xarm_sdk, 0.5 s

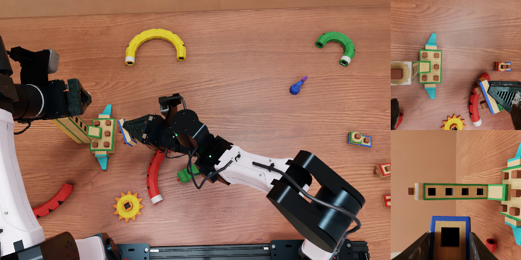R 294 181 173, 34 91 -25, 0 -26 -97, 30. L 308 286 296, 39 -24 -89, 1 -97 26, 89. Camera 19 24 908, 34 1 -94, -2 -100 -1
right.set_servo_cartesian([294.3, 181.2, 172.5, -104.4, -4.9, -19.2])
right.set_gripper_position(282)
left.set_servo_cartesian([307.6, 285.9, 295.8, 163.6, -21.8, 6.6])
left.set_gripper_position(820)

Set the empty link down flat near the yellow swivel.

right.set_servo_cartesian([319.0, 129.7, 203.1, -109.3, 17.7, -20.8])
right.set_gripper_position(0)
left.set_servo_cartesian([304.9, 202.2, 285.8, 135.8, -25.6, 21.3])
left.set_gripper_position(824)
